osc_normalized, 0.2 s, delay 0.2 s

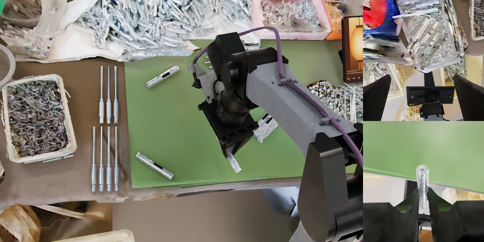R 280 -249 62, -6 -2 -100, 38 -92 -1, 12. L 272 355 315, 46 -1 -89, 1 -100 1, 87. Camera -1 1 870, 38 -18 -91, -7 -98 17

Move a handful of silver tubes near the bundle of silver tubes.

[0.019, 0.288, -0.035, -0.005, 0.004, 0.312, 1.00, 0.000, 0.000, 0.000, 0.000, 0.000, 0.000, -1.00]
